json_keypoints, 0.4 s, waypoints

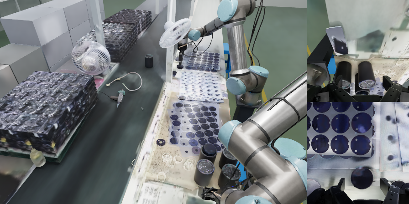R 506 -647 48, 0 0 -100, 0 100 0, 77. L 236 507 161, 7 -59 -81, 100 6 4, 88. Camera 369 888 812, 19 -77 -61, -97 -24 0
{"right": {"points": [505.8, -647.6, 168.3, 505.4, -695.5, 48.1, 505.8, -598.8, 48.5]}, "left": {"points": [228.3, 577.3, 257.9, 289.9, 509.7, 163.3, 182.5, 503.4, 159.2]}}

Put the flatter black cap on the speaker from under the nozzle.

{"right": {"points": [506.4, -646.7, 134.4, 506.1, -694.6, 14.3, 506.5, -598.0, 14.6]}, "left": {"points": [228.4, 577.3, 257.8, 289.9, 509.7, 163.3, 182.6, 503.3, 159.2]}}
